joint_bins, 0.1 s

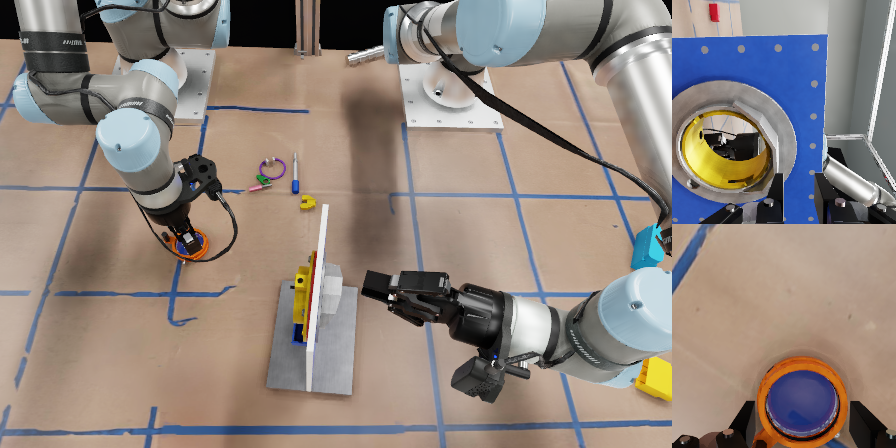R joints 91 -77 126 -140 -89 -124, 447 -232 38, -2 2 -100, 82 57 0, 65. L joints -81 -140 -52 -165 27 89, 642 92 284, -31 -95 -1, -2 -1 100, 23. Camera 850 11 814, -49 6 -87, 2 100 6

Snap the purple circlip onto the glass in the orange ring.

128 125 127 132 128 128 188 128 128 128 128 128 128 64
